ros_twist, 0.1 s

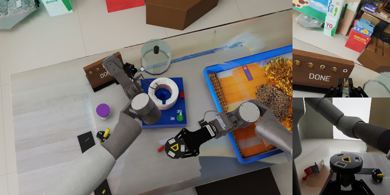R 271 -95 165, -15 99 1, 99 15 1, 20. L 630 -29 103, 88 6 -46, 21 -93 29, 12. Camera 160 26 985, 34 -11 -93, -31 -95 0

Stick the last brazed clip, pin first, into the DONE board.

right_twist: {linear: {x: 0.000, y: 0.000, z: 0.000}, angular: {x: 0.00, y: 0.00, z: 0.00}}
right_gripper: {position: 0.000}
left_twist: {linear: {x: 0.029, y: 0.000, z: -0.004}, angular: {x: -0.07, y: 0.02, z: 0.09}}
left_gripper: {position: 0.004}
